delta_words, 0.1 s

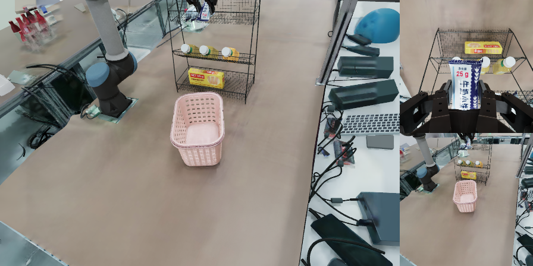R -14 294 845, 16 91 39, -93 0 38, 37. Camera 763, -8 75 66, 99 11 0

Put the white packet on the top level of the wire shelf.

R right 28 down 3 away 36 tipaway 1 tipright 1 close 36
